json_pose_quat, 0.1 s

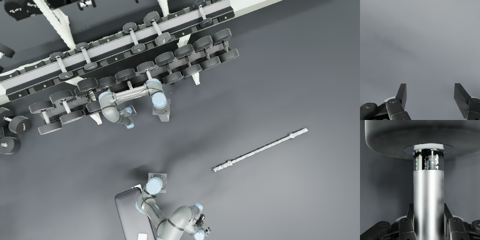R 466 -380 48, -6 -31 -95, -49 84 -24, 34. L -388 653 381, -10 -14 -98, 58 80 -17, 62. Camera -195 158 2266, 1 -21 -98, -100 -3 0
{"right": {"position": [0.466, -0.380, 0.048], "rotation": [0.071, 0.247, -0.956, 0.144], "gripper": 0.034}, "left": {"position": [-0.388, 0.653, 0.381], "rotation": [0.025, -0.306, -0.948, 0.083], "gripper": 0.062}}

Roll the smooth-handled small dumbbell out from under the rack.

{"right": {"position": [0.467, -0.381, 0.051], "rotation": [0.068, 0.247, -0.956, 0.144], "gripper": 0.028}, "left": {"position": [-0.388, 0.652, 0.381]}}
